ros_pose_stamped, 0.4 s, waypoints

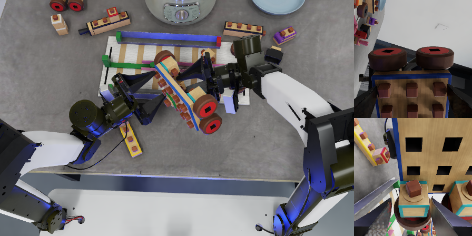R 334 -27 152, -10 96 -25, 26 27 93, 42. L 313 37 178, 57 -82 9, 24 27 93, 77. Camera -2 -28 795, 35 2 -94, 3 -100 -1
right_pose: {position: {x: 0.3341, y: -0.0267, z: 0.1523}, orientation: {x: -0.074, y: -0.787, z: -0.600, w: 0.122}}
right_gripper: {position: 0.0424}
left_pose: {position: {x: 0.3126, y: 0.0366, z: 0.1775}, orientation: {x: 0.598, y: 0.315, z: 0.093, w: 0.731}}
left_gripper: {position: 0.0774}

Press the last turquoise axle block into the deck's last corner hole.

right_pose: {position: {x: 0.3357, y: -0.0551, z: 0.1607}, orientation: {x: -0.068, y: -0.787, z: -0.602, w: 0.120}}
right_gripper: {position: 0.0434}
left_pose: {position: {x: 0.3157, y: 0.0380, z: 0.1797}, orientation: {x: 0.618, y: 0.305, z: 0.106, w: 0.717}}
left_gripper: {position: 0.0359}
